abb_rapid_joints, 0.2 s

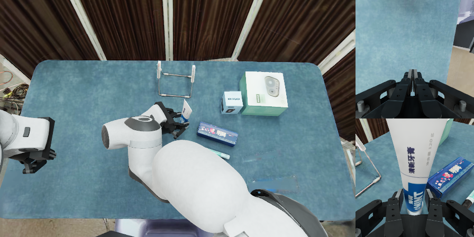R joints 33 42 14 -99 -71 110 90, 571 80 82, 55 -58 -59, -72 -70 2, 37. L joints 16 -36 11 -155 7 120 50, 307 409 266, -1 -1 -100, -96 -29 1, 1. Camera 264 35 853, 37 8 -93, 23 -97 1
T_ROB_R: MoveAbsJ [33.4,42.0,14.0,-98.6,-71.5,110.1,90.4], vmax, fine, tool0;
T_ROB_R: g_MoveTo 36.6;
T_ROB_L: MoveAbsJ [16.4,-35.6,10.5,-155.5,7.0,119.9,49.6], vmax, fine, tool0;
T_ROB_L: g_MoveTo 1.3;

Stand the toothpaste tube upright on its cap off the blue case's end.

T_ROB_R: MoveAbsJ [33.3,42.8,13.9,-98.2,-72.0,110.9,90.8], vmax, fine, tool0;
T_ROB_R: g_MoveTo 0.1;
T_ROB_L: g_MoveTo 0.0;
